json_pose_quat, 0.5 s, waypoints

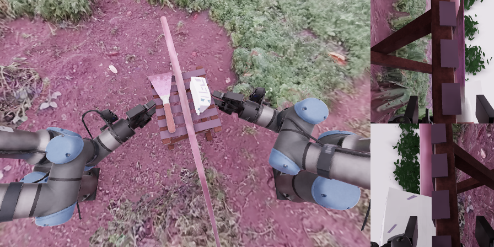R 331 -107 209, 41 91 -1, 0 -1 -100, 53. L 295 122 209, 66 -75 0, 0 0 100, 54. Camera 74 3 750, 27 0 -96, 0 -100 0
{"right": {"position": [0.331, -0.107, 0.209], "rotation": [0.689, -0.694, 0.148, -0.147], "gripper": 0.053}, "left": {"position": [0.295, 0.122, 0.209], "rotation": [0.661, 0.663, 0.248, 0.249], "gripper": 0.054}}

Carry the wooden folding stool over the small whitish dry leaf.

{"right": {"position": [0.335, -0.093, 0.209], "rotation": [0.690, -0.694, 0.145, -0.144]}, "left": {"position": [0.289, 0.104, 0.210], "rotation": [0.657, 0.659, 0.259, 0.260], "gripper": 0.053}}
